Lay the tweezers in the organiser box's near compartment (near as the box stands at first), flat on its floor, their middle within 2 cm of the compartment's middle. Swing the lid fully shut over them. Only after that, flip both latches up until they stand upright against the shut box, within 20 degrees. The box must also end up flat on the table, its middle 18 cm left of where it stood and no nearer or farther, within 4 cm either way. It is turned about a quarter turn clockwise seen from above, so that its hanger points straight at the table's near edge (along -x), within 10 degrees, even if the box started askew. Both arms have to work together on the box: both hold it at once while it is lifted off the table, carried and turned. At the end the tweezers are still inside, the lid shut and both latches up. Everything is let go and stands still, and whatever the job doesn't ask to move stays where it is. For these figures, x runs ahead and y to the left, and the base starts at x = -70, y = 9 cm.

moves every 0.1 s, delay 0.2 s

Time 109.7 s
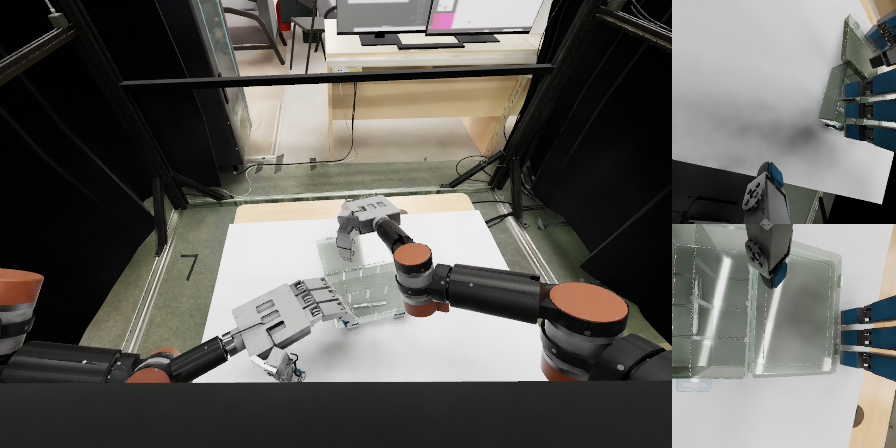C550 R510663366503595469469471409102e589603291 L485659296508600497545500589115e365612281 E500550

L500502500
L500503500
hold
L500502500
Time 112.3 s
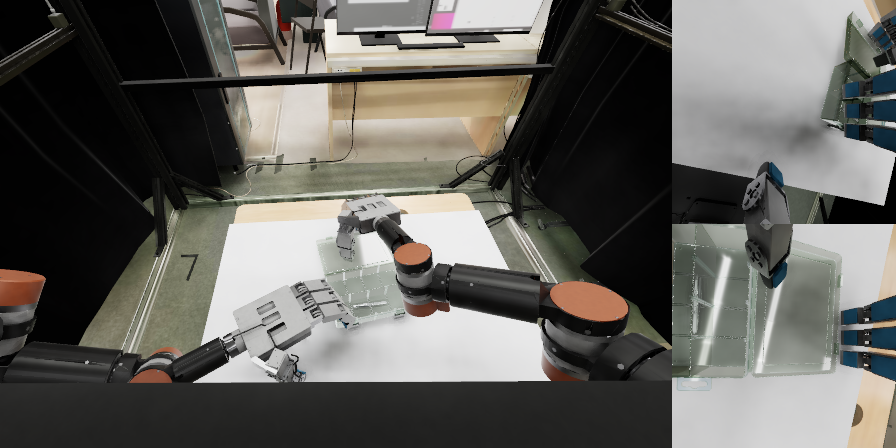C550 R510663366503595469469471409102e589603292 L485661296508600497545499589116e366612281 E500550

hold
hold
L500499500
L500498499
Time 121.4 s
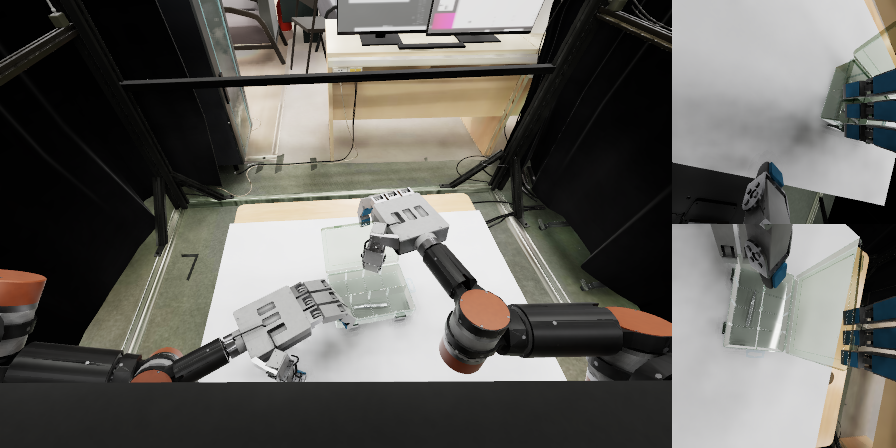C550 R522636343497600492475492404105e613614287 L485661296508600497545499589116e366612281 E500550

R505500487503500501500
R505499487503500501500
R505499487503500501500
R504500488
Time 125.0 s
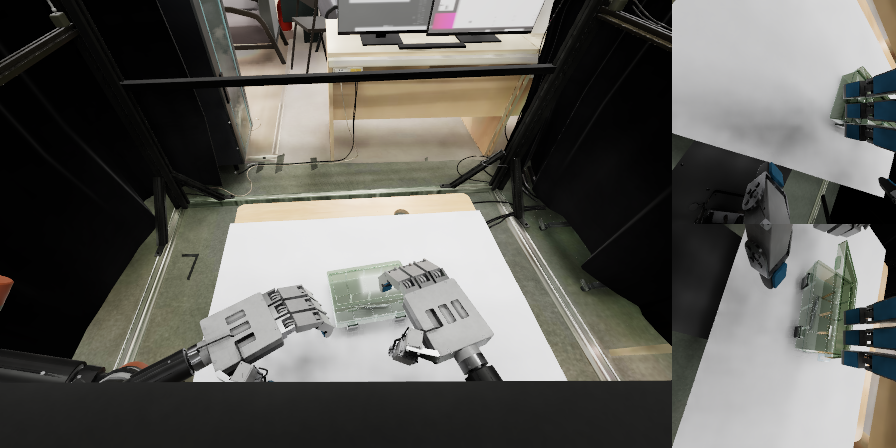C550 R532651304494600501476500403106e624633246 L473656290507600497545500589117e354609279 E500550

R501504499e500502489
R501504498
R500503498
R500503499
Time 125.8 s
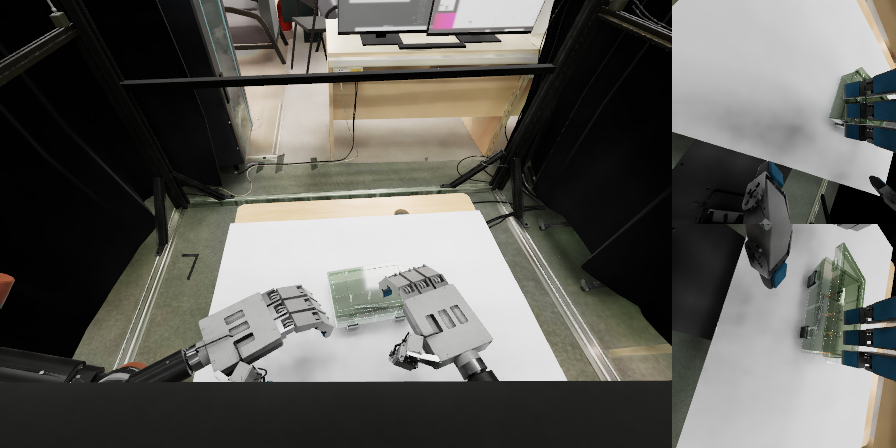C550 R533654303494600500476499403106e625633243 L473655289508600497545500589117e355608279 E500550

R501503499
R500502500
R500502499
R500502499
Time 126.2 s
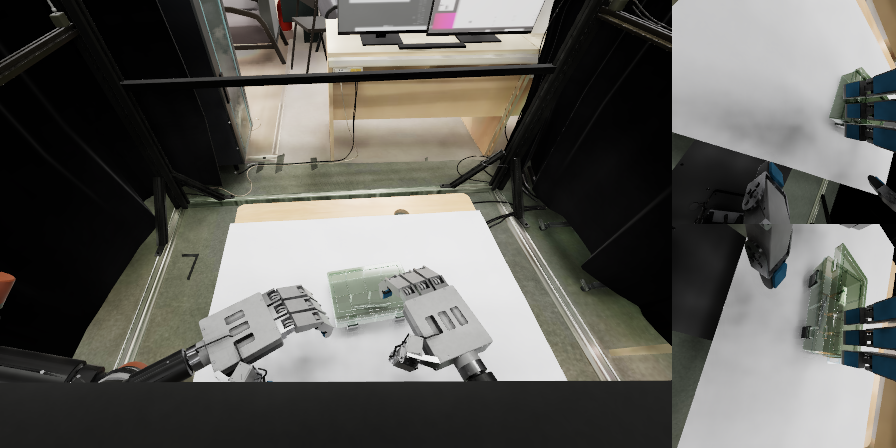C550 R533654303494600500476499403106e625633241 L473655289508600497545500589117e355608280 E500550

R501503499
R501503499499500499500e499501492
Re498501491
Le502497505
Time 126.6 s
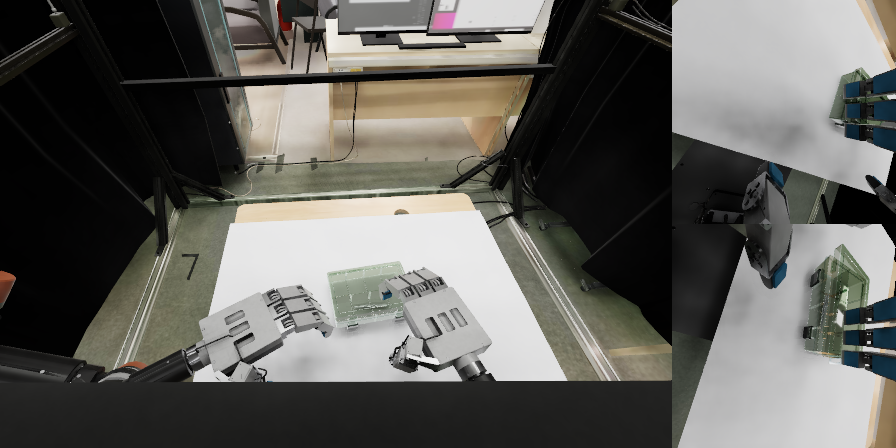C550 R533656303495600500476498403106e625633240 L473655289508600497545500589117e355607280 E500550

Le502497505
hold
hold
hold
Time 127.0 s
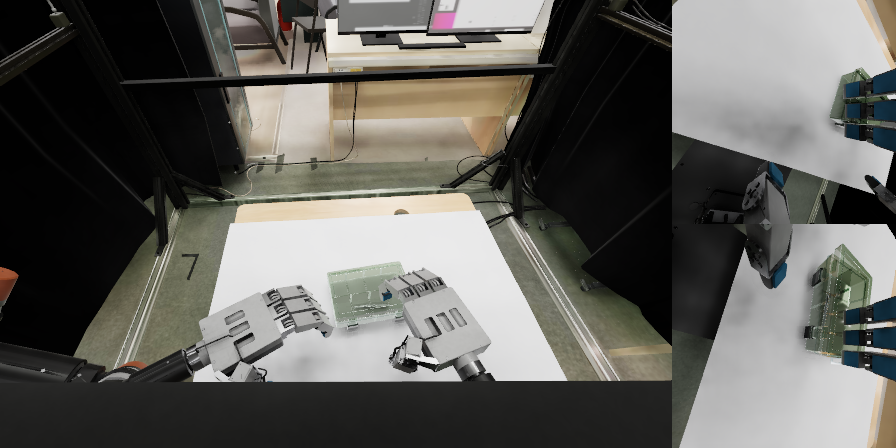C550 R533656303495600499476498403106e625634239 L473655289508600497545500589117e355607281 E500550

hold
hold
hold
R500501500
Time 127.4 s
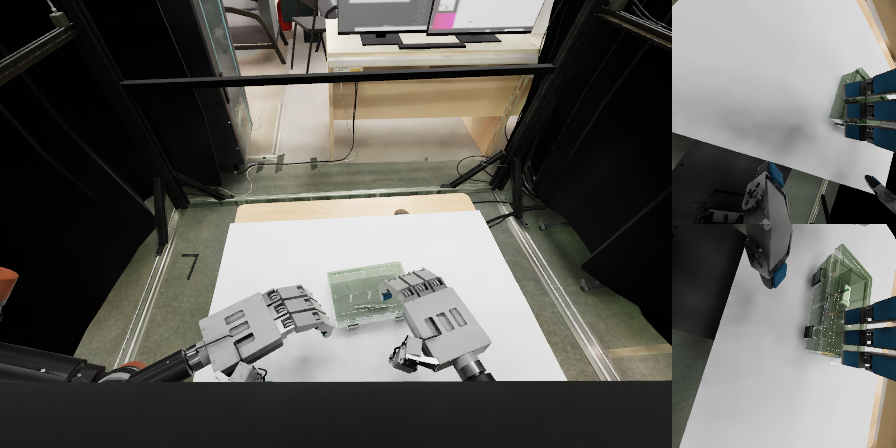C550 R533656303495600499476498403106e625634239 L473655289508600497545500589117e355607281 E500550

R500502500
R500502500
R500502500
R500503500
R500502500
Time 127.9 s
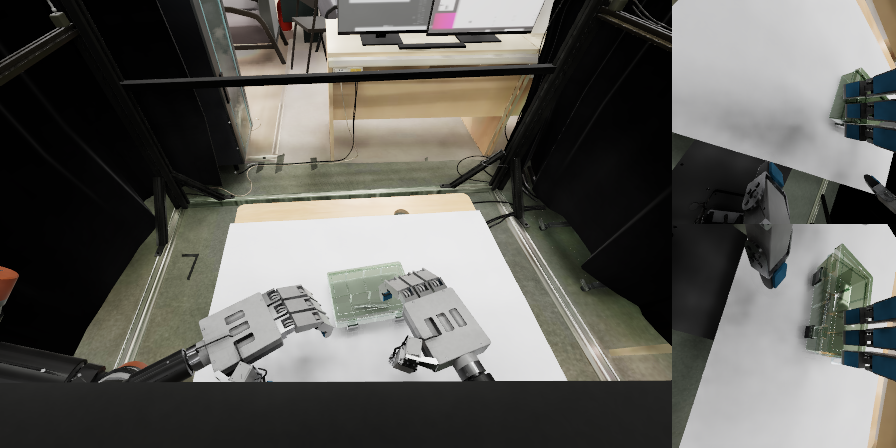C550 R533656303495600499476498403106e625634239 L473655289508600497545500589117e355607281 E500550

R500502500
R500502500e500501493
Re500501493
R500502500
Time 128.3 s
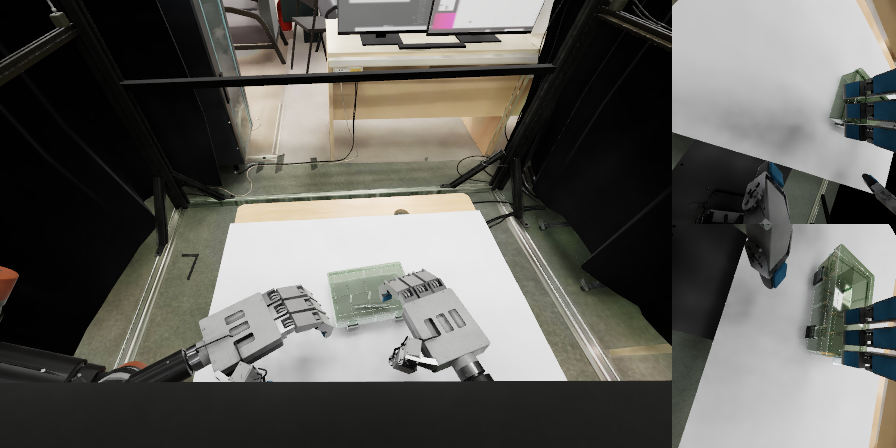C550 R533657303495600499476498403106e625634238 L473655289508600497545500589117e356607281 E500550

R500503500
R500502500
R500502500
R500503500
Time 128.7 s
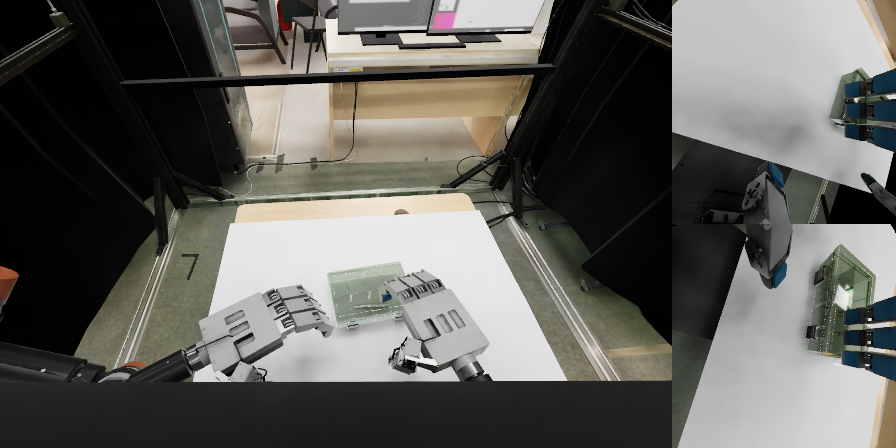C550 R533657303495600499476498403106e625634237 L473655289508600497545500589117e356607281 E500550

R500502500
R500502500
R500503500
hold
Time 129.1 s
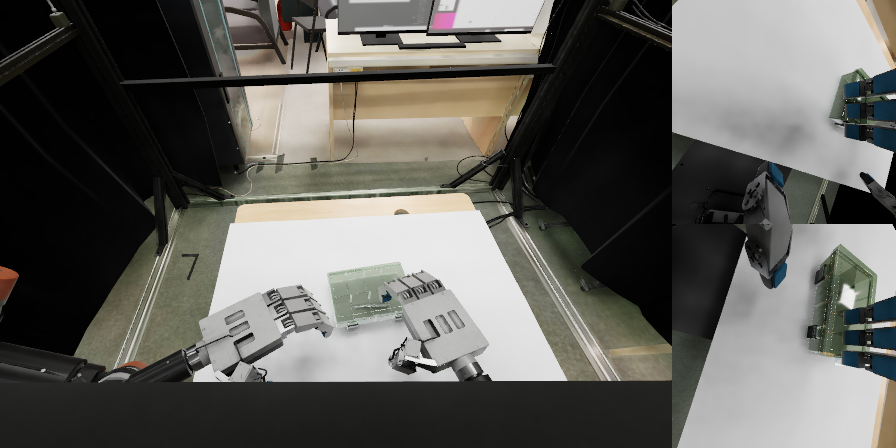C550 R533658303495600499476498403106e625634237 L473655289508600497545500589117e356607281 E500550

Re500501493
R500502500e500501493
R500503500
R500500500
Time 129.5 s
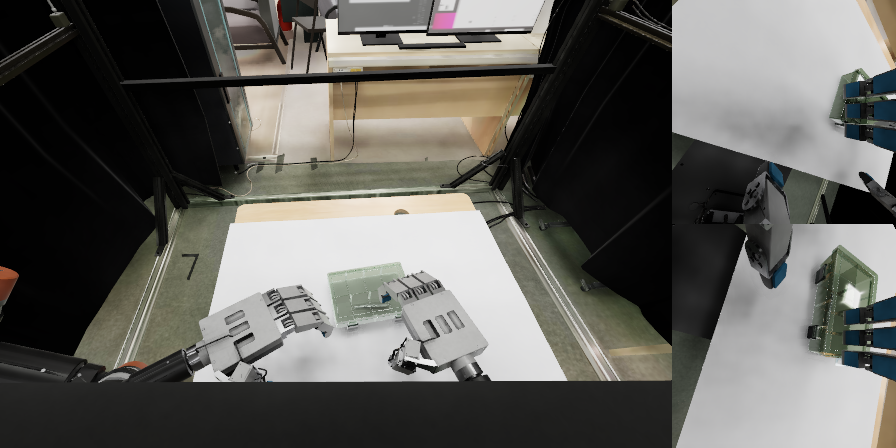C550 R533659303495600499476498403106e625634236 L473655289508600497545500589117e356607281 E500550

hold
hold
hold
hold
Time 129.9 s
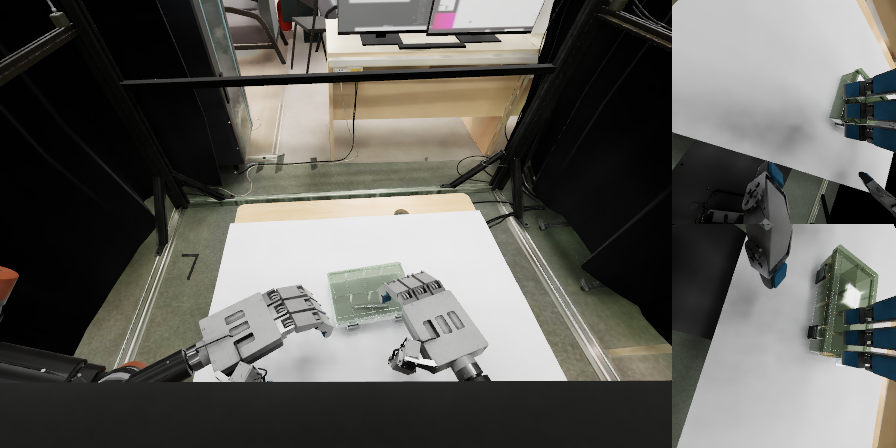C550 R533659303495600499476498403106e625634236 L473655289508600497545500589117e356607281 E500550

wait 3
R502496503 L503500505501497500505
R504492506500499500500 L507499509502494500505
R504490508 L510499509501493500500
R504490507500499500500 L510499509501494501500
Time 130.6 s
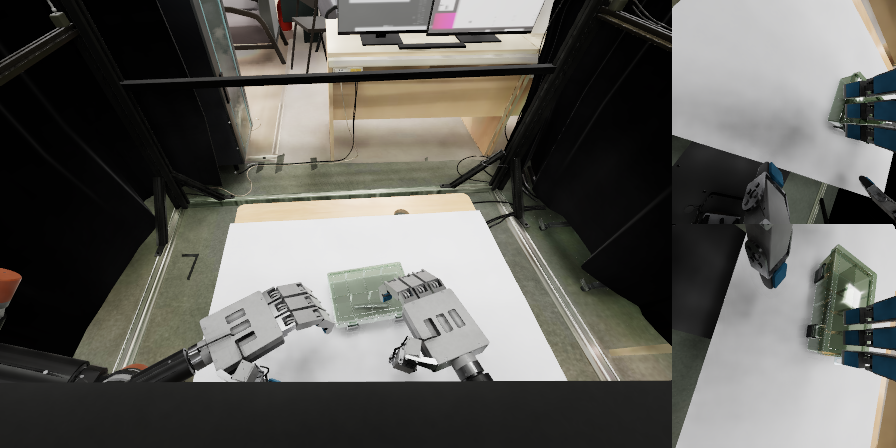C550 R534657304495600499477498403106e625633236 L475655292507600499541498591119e357609280 E500550

R505494509500498501513 L507499507501495500507
R507499512500497501513 L505499505501496500507
R508501513500496500507 L505500505501497500500
R508500512500497500500e511498503 L506499504501497500500
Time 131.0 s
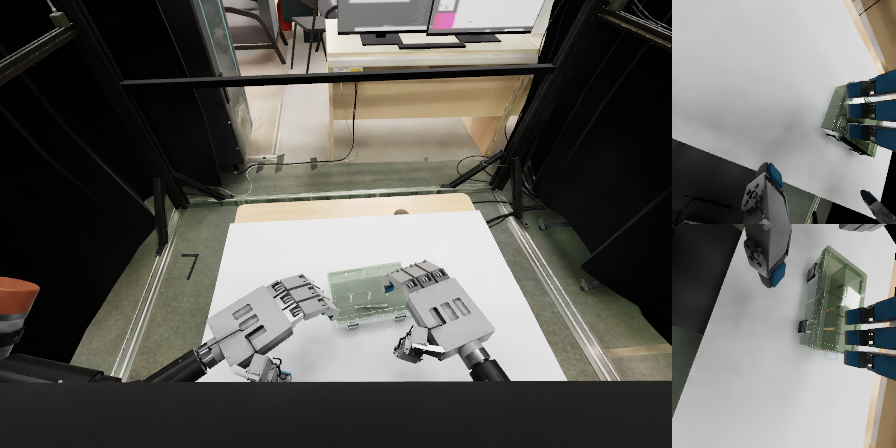C550 R536655308494600498480497402114e629633239 L477655295506600502533496594124e362613278 E500550

R508500512500497500500e510498501 L505499505501496501500
R508501512500497500500 L505499505500496500500
R508501513500497500500 L505500505501496500500
R506500509 L504500503
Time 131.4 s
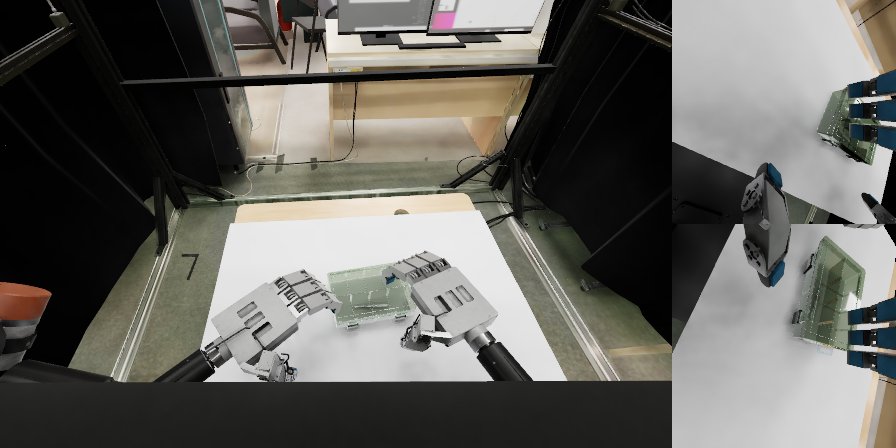C550 R539655313494600498485497401115e634631241 L480654298506600503528495596124e366616277 E500550

R507500510500498500513 L504500503500498500506
R507500511500496500513 L504500505501497500506
R508500512500496499506 L505499505501496500500
R508501513500497500500e508497504 L505499505501496500500
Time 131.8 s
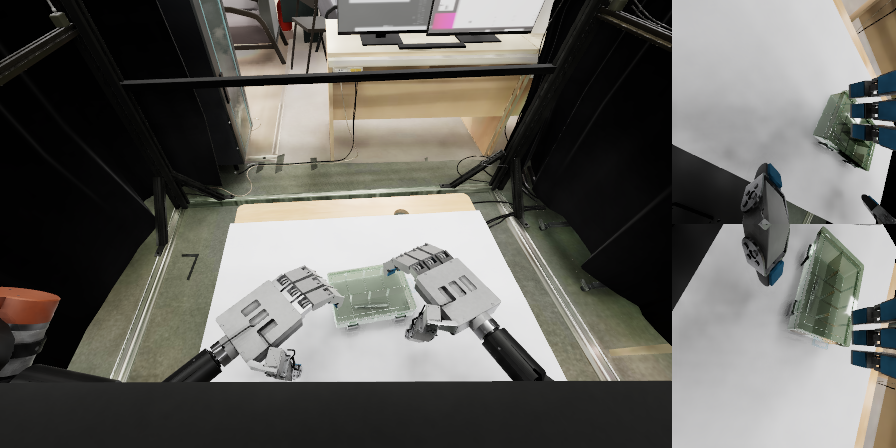C550 R541655317494600497490497401126e638630245 L481654300505600505524494597129e369618275 E500550

R508500513500497500500e508497503 L505500505501497500500
R508501512500497500500 L505500505501497500500
R508500513500497500500 L505500505501496500500
R507500510 L504500504
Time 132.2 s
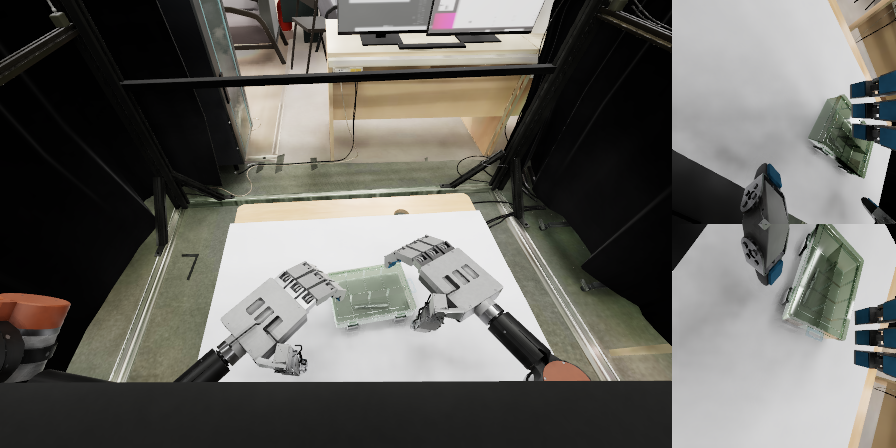C550 R545655323494600496495496400126e642627248 L484654302505600507518492598129e373620274 E500550

R506501509500498500512 L504500504500497500505
R506502511500497500512 L505500505501496500505
R508501513501497500506 L506501504501497500500
R508501512500497500500 L505501505501496501500
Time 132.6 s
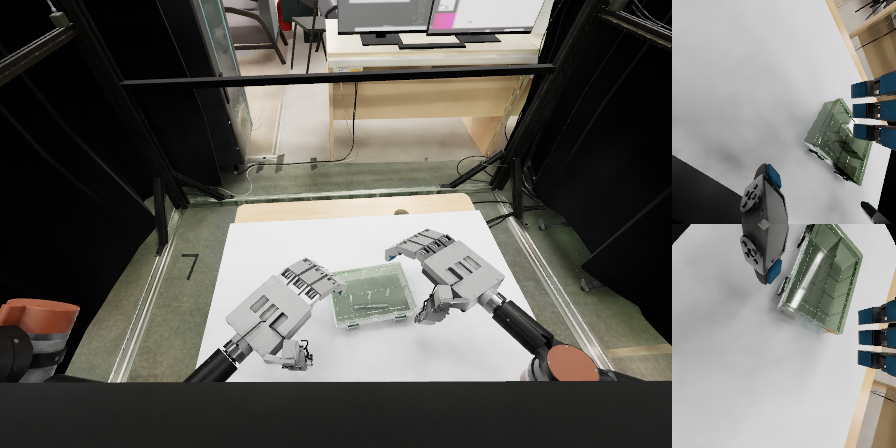C550 R547655327494600496499496400136e645625251 L485654304504600508513491599132e377622272 E500550

R509502513500497500500 L505500506501496501500
R508501513500496500500 L506501505501496500500
R508502512500497499500 L505501505501496500500
R505507508 L506502507501495500500
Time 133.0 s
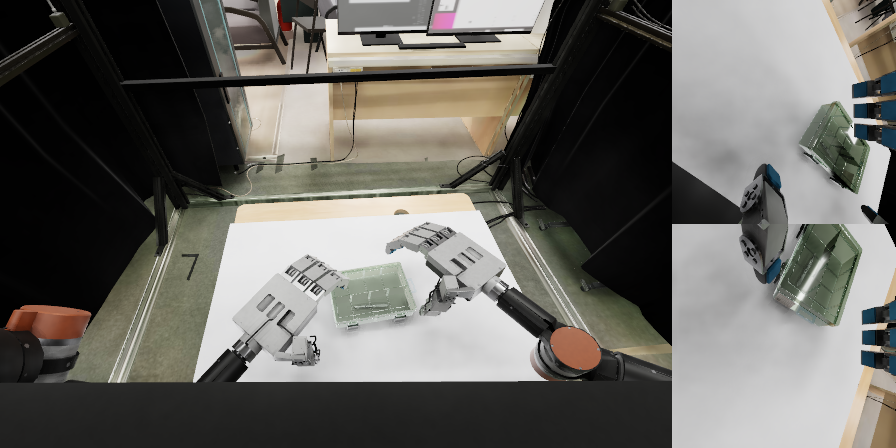C550 R550656332494600495505495400137e648623254 L487654307503599510508490599132e382624270 E500550

R503512505 L508503509502494500500
R503514503500499500500 L509503509502494501500
R502513503 L509502508502494501500
R502512503 L508503508502494500505e518506487
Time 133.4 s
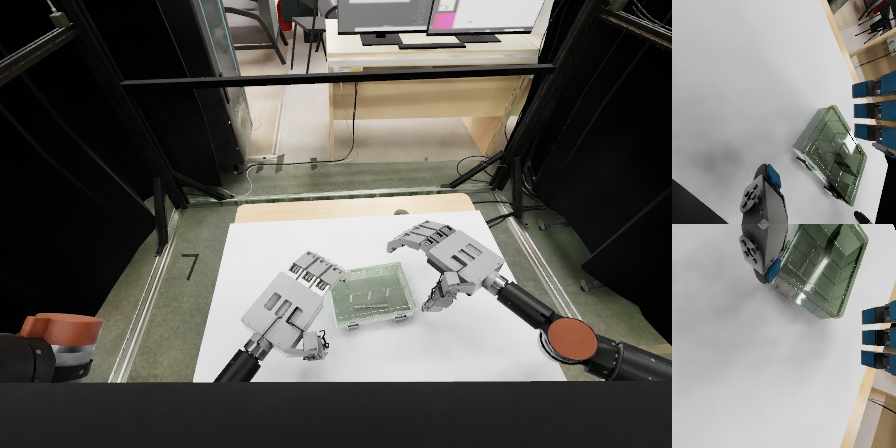C550 R551660334493600494506495400137e649622255 L490655310501599513499487599133e389626268 E500550

R501511500 L508503508501494500505e517506486
R501511500 L507504508501494500500
R500510500 L507503507501495500500
R500508500 L506502506501496501500
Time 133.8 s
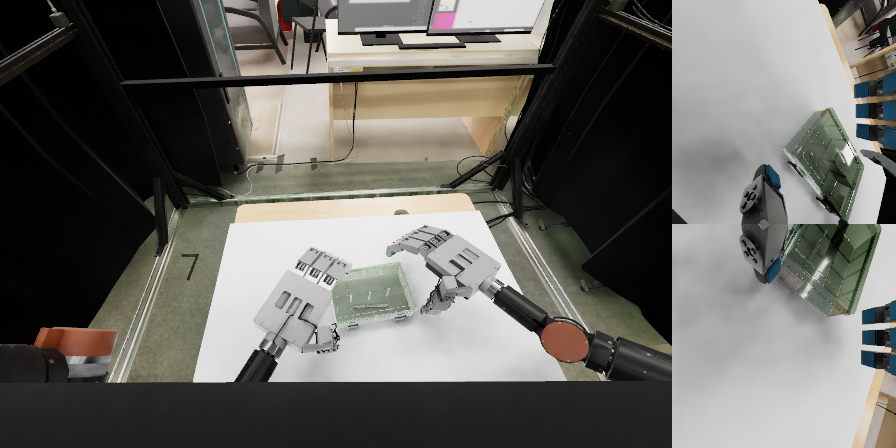C550 R552665334494600495506495400137e649622257 L493656314499599516490484598136e396627264 E500550

R498505498 L505503505501496501500
R496503498 L504504504501497500500
R495502498 L504504503501498500500
R496501498 L503504504501498500500e507502491
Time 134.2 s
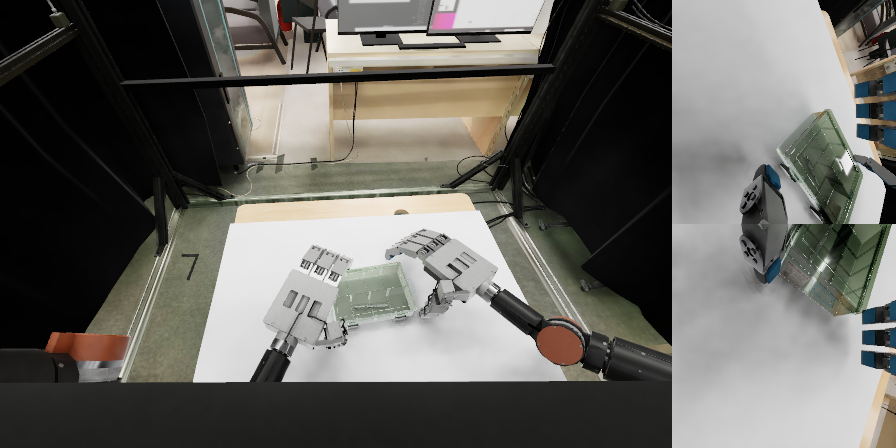C550 R551667334494600495506495400137e649622257 L496658316498599517485483597136e402627261 E500550

R497501497 L503503503500498500500e507503490
R497501498 L502504503500497500500
R497501498 L502503503
R498501499 L501502502
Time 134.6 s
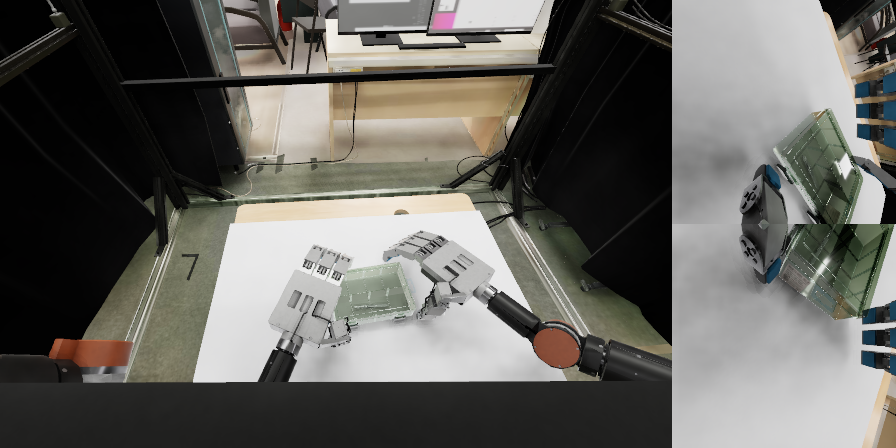C550 R549668333494600495506495400137e648623257 L497659318497598518482482597137e405628259 E500550

R497501499 L501502501
R497500499 L501503500e503502494
R497500500 L500503500e502502493
R497500500 L499504501
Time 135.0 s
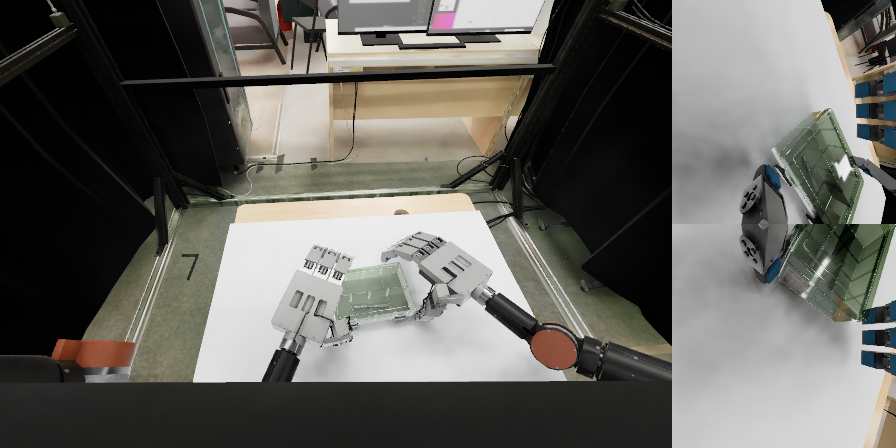C550 R548668332494600495506495400137e647623256 L497660318497598518481482597137e406628258 E500550

R497500499 L500503501
R498500499 L500503500500499501500
R498500500 L500503500
R498500500 L501503500
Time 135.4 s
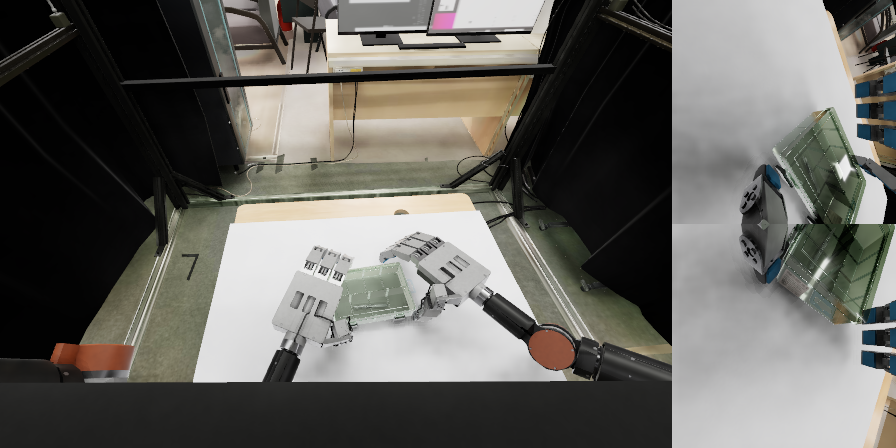C550 R547668332494600495506495400137e646624256 L497661319496598518481482596137e406628257 E500550

R498500500 L500502501
R497500500 L500502501
R497500499 L500503501e500503493
R498500499 L500503500e500503492
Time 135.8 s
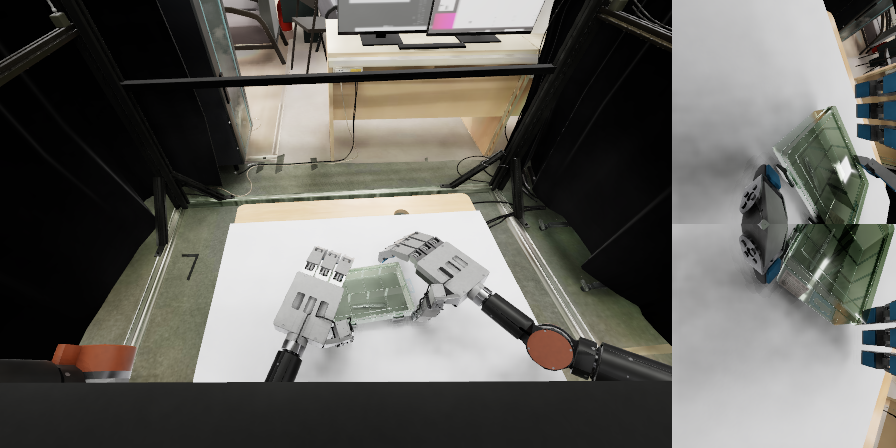C550 R546668332494600495506495400137e645624256 L497662319496598518481482596137e407628257 E500550

R498500500 L499503500
R498500500 L500502500
hold
hold
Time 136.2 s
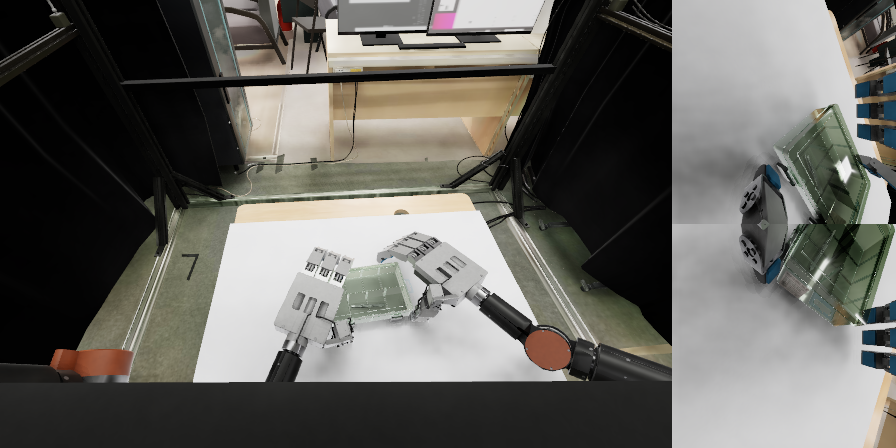C550 R546668332494600495506495400137e644624256 L497663319496598518481482596137e407628255 E500550

hold
hold
R500500500501499499460
R500500500501499499460
R500500500500500500493
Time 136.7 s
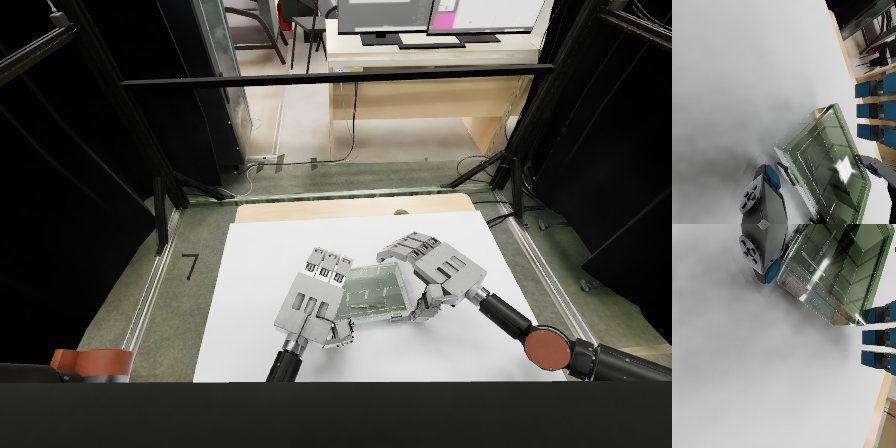C550 R545668332495600495507496400109e644625256 L497663319496598518481482596137e407628255 E500550

hold
hold
hold
hold
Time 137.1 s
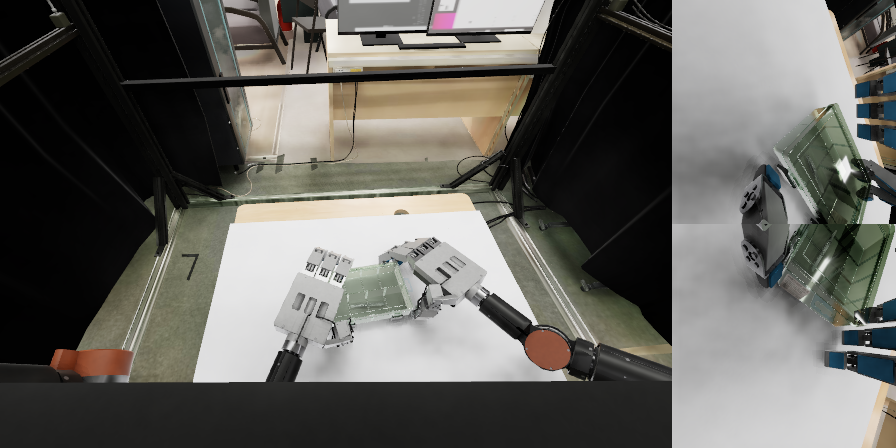C550 R545668332495600495507496400101e644624256 L497663319496598518481482596137e407628255 E500550

L500501501
L499502501
L499502501
L498502501
L498502500
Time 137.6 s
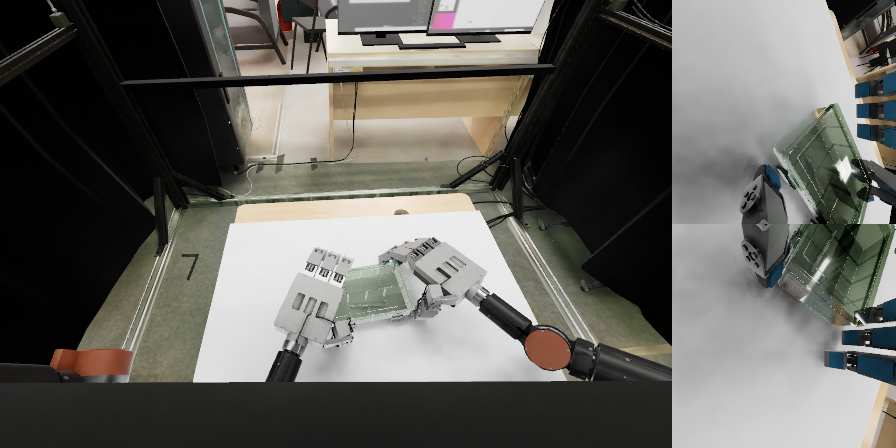C550 R545668332495600496507496400101e644624256 L497664319496598518481482596137e407628255 E500550

L499502500
L499502501
L498502501
L498502501e497503494
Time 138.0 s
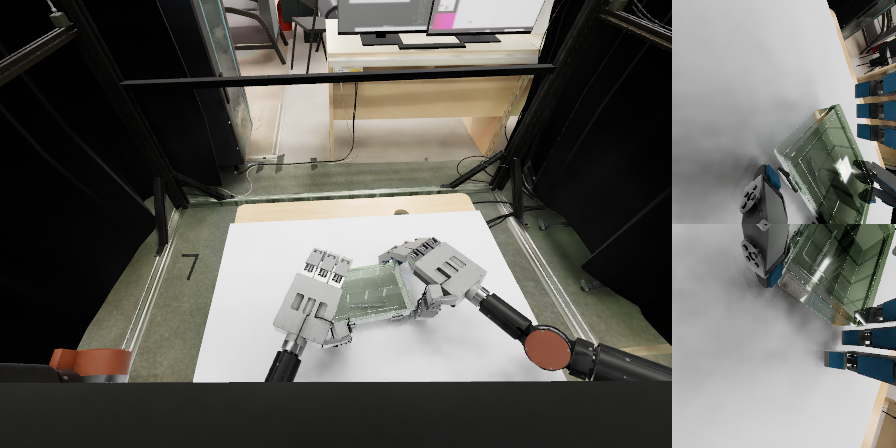C550 R545668332495600496507496400101e644624256 L497664319496598518481482596137e406629255 E500550

L499502501e497503494
L498503500
L498502500
L498503501
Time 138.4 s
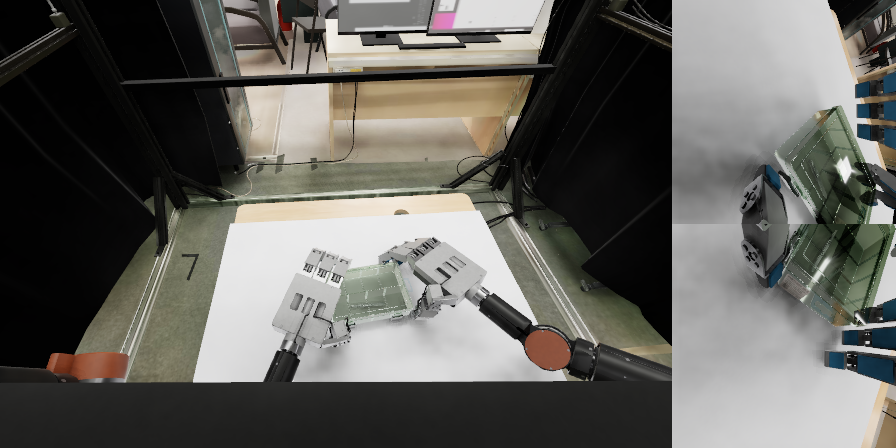C550 R545668332495600496507496400101e644624256 L496665320496598518481482596137e406629254 E500550

L499503501
L499502500
L500500500
hold
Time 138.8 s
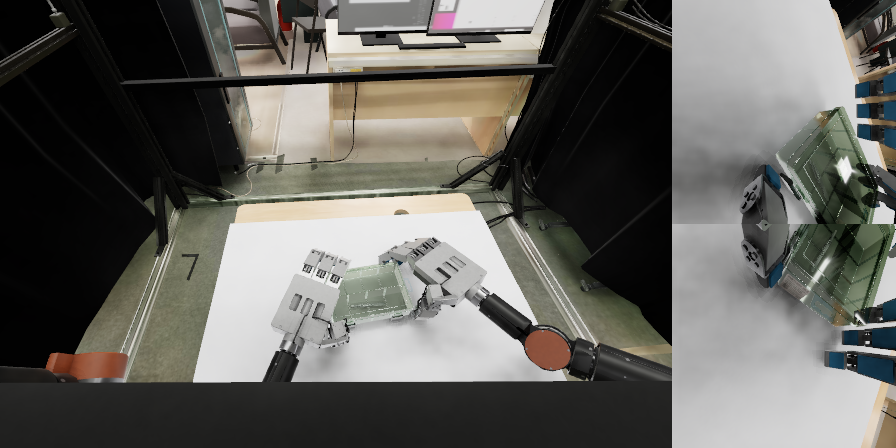C550 R545668332495600496507496400101e644624256 L496666320496598518481482596137e406629254 E500550

hold
hold
L500501500
L500502500
L500502500
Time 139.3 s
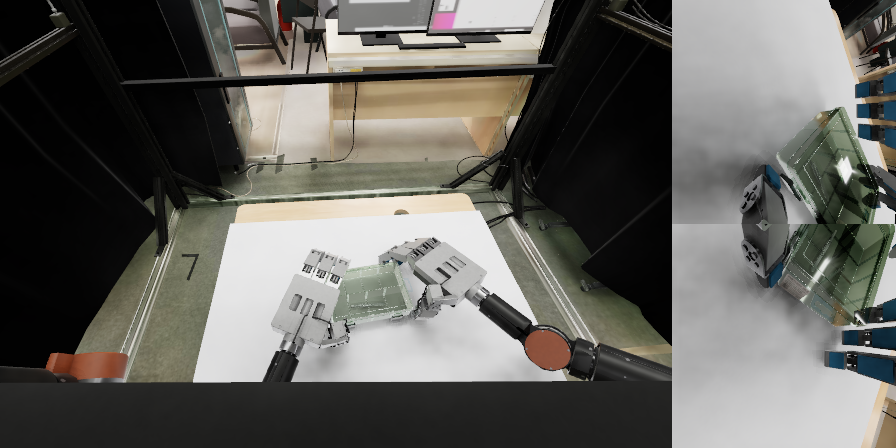C550 R545668332495600496507496400101e644624256 L496666320496598518481482596137e406629254 E500550

L500500500
hold
L500500499
L500499499
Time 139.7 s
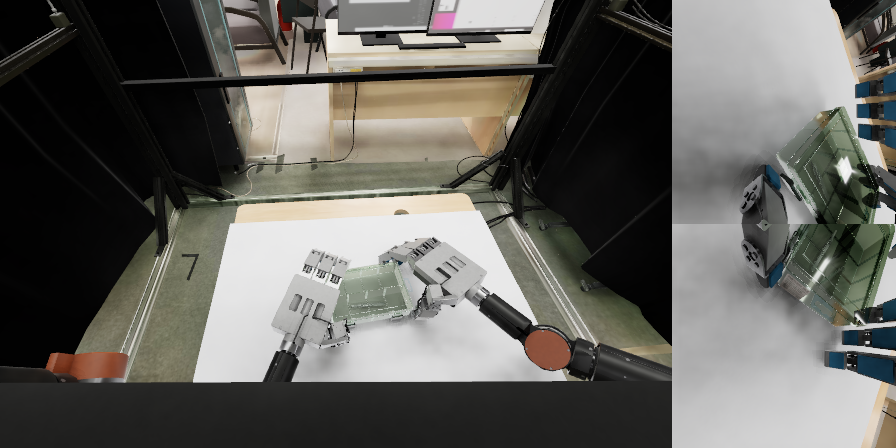C550 R545668332495600496507496400101e644624256 L496666320496598518481482596137e406629254 E500550

hold
hold
L499499500
L498498501
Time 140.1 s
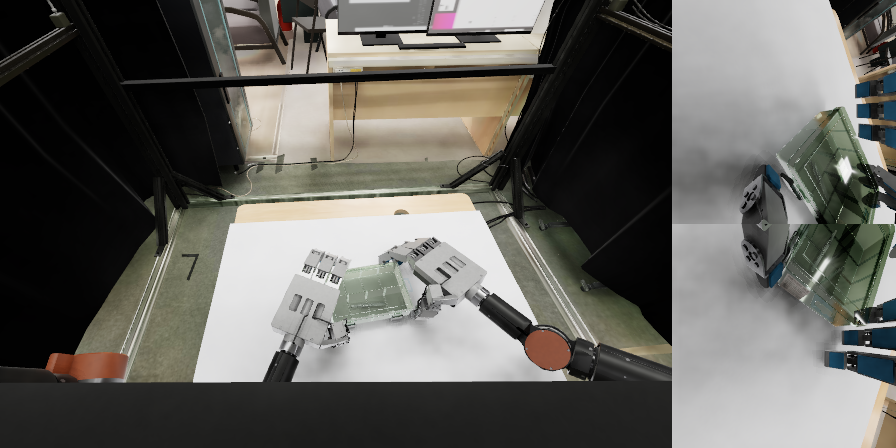C550 R545668332495600496507496400101e644624256 L496666320496598518481482596138e406629254 E500550

L499498501
hold
L499500501
L499500502
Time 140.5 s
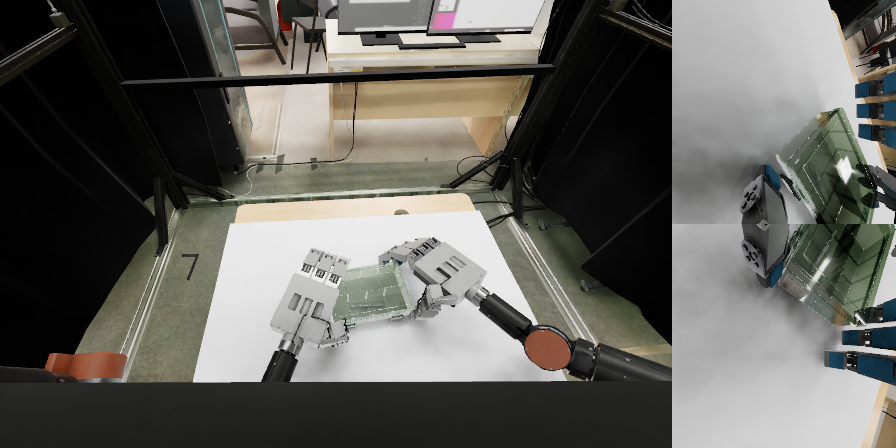C550 R545668332495600496507496400101e644624256 L495665320496598518481482596138e405629254 E500550

L499500502
L499500502
L500500502
L500500502
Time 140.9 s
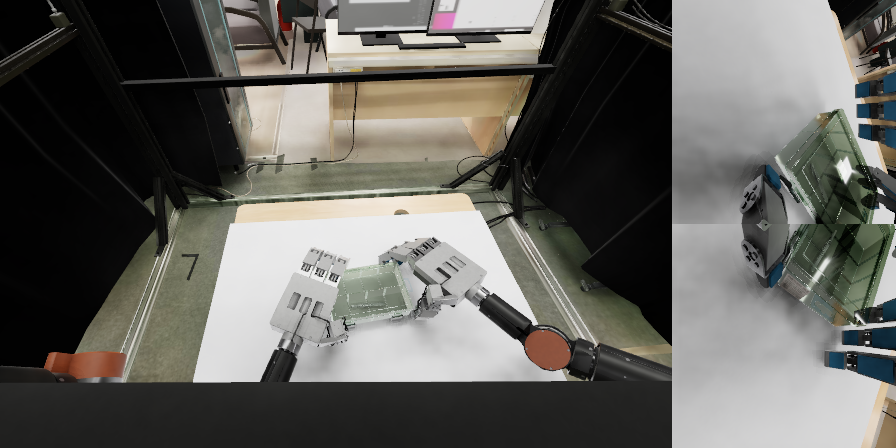C550 R545668332495600496507496400101e644624256 L495665321496598518481482596138e405629254 E500550

L499500503e497502496
L499500502e497502495
L499500501
L500500502
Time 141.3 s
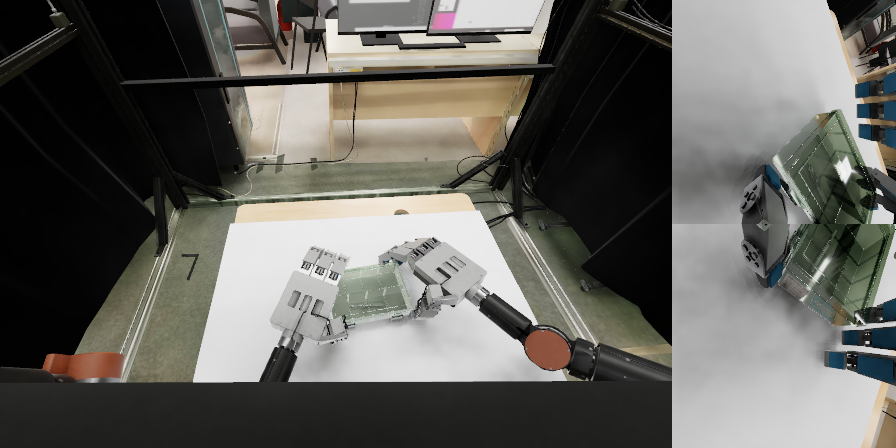C550 R545668332495600496507496400101e644624256 L495665321496598518481482596138e405629254 E500550

hold
L499500502
L499500502
L499500502
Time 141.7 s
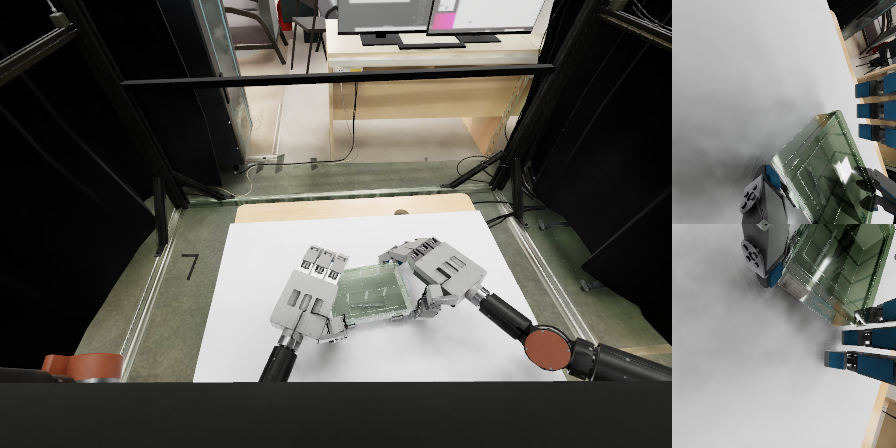C550 R545668332495600496507496400101e644624256 L495665322496598518481482596138e405629254 E500550

L499500503
L500500502
L500500502
L499500502
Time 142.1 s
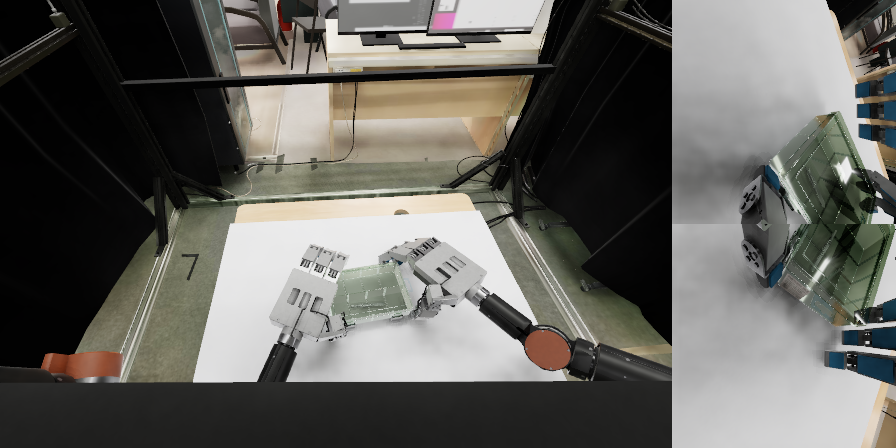C550 R545668332495600496507496400101e644624256 L494665323496598518481482596139e405629254 E500550

L500500500
L500500500
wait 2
L500500499
hold
L500500498
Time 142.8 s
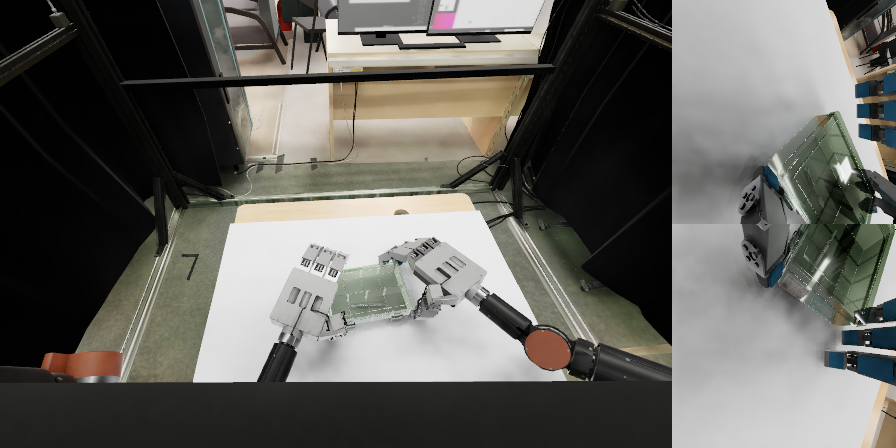C550 R545668332495600496507496400101e644624256 L494665323496598518481482596139e405629254 E500550

hold
hold
hold
hold
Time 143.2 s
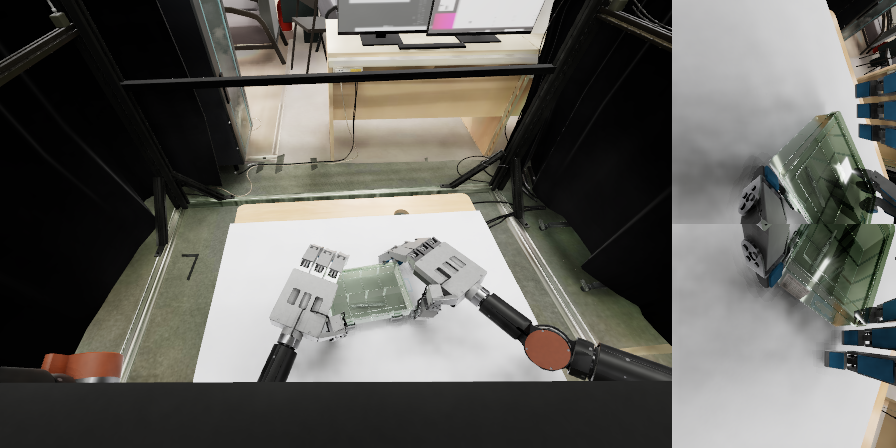C550 R545668332495600496507496400101e644624256 L494665322496598518481482596139e405629254 E500550

L501501500
L502501500
L502501500
L502501501
L502501501
hold
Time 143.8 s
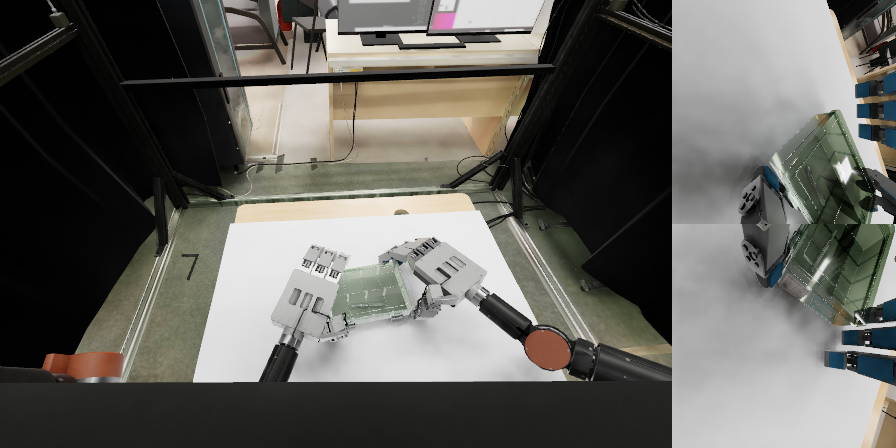C550 R545668332495600496507496400101e644624256 L495665323496598518481482596139e405629254 E500550

L502501500
L502500500
L502500501
L503501501
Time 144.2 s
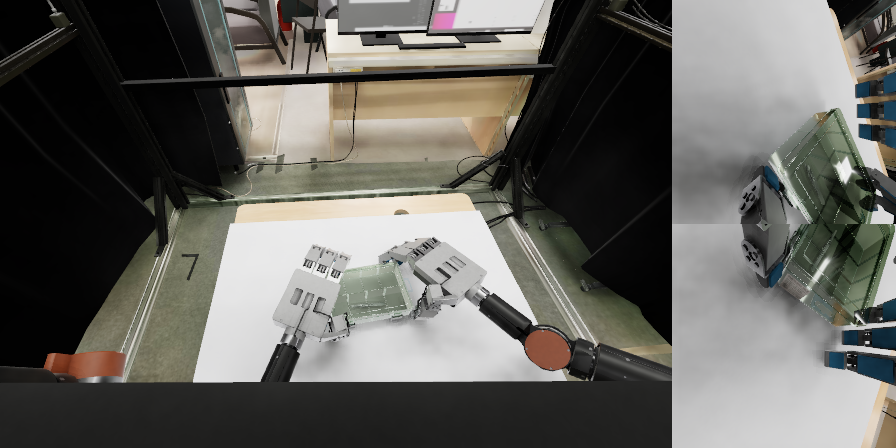C550 R545668332495600496507496400101e644624256 L496665323496598518481482596139e406629254 E500550

hold
L501500500e500502495
L502500501e500502495
L502501501
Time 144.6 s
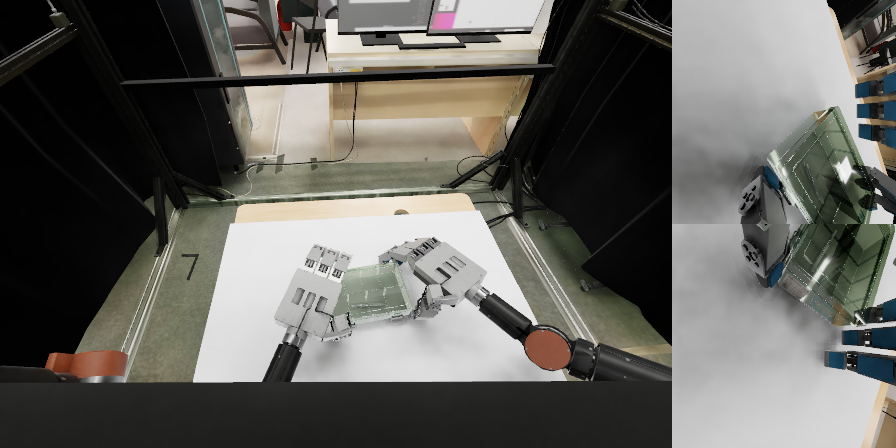C550 R545668332495600496507496400101e644624256 L497665323496598518481481596139e407629254 E500550

L500500500
L500500500
hold
L500501500
